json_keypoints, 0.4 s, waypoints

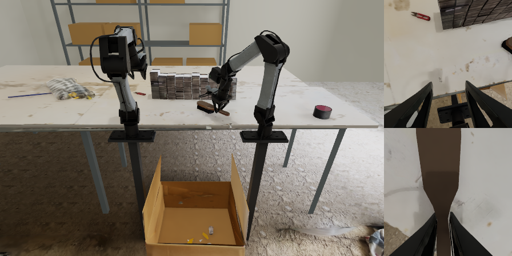R 222 -114 37, 17 16 -97, 68 -73 -1, 24. L 248 308 213, 39 -8 -92, -17 -99 1, 60. Camera -908 30 560, 87 0 -49, 0 -100 0
{"right": {"points": [202.1, -133.7, 153.6, 207.4, -97.6, 37.2, 237.5, -130.2, 36.9]}, "left": {"points": [200.4, 317.0, 322.6, 240.9, 268.2, 213.1, 254.6, 347.3, 212.4]}}

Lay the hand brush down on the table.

{"right": {"points": [201.6, -134.7, 153.3, 193.4, -83.7, 37.0, 250.8, -146.1, 36.5]}, "left": {"points": [200.3, 316.8, 322.6, 240.9, 268.4, 213.0, 254.5, 347.1, 212.4]}}
